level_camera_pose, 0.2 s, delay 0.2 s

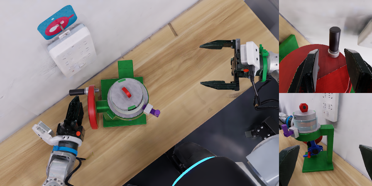R 153 804 237, -100 5 1, 1 1 100, 79. L -157 911 166, 13 23 97, -3 -97 23, 33. Camera 1050, 0 98 21, 100 0 0
R538701309400505501501501600079 L461728292513523597497403523033

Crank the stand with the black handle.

R538701309400505501501501600080 L458722283513521597498402521034
